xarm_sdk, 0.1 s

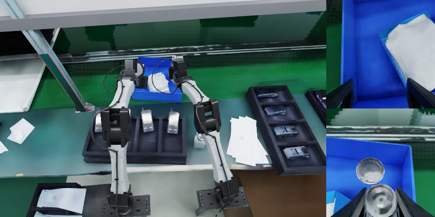R 709 -85 106, 89 2 -45, 2 -100 0, 34. L 609 128 122, 64 -17 -75, -26 -97 0, 64. Camera -109 39 889, 56 -3 -83, -8 -100 -2
right.set_servo_cartesian([709.1, -85.3, 106.3, 179.6, -63.1, 1.5])
right.set_gripper_position(296)
left.set_servo_cartesian([608.8, 127.7, 121.8, -180.0, -41.7, -14.9])
left.set_gripper_position(553)

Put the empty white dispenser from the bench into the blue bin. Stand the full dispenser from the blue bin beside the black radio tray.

right.set_servo_cartesian([707.2, -77.2, 100.4, 179.1, -62.9, 2.4])
right.set_gripper_position(0)
left.set_servo_cartesian([607.0, 128.5, 117.9, -180.3, -41.0, -14.7])
left.set_gripper_position(558)
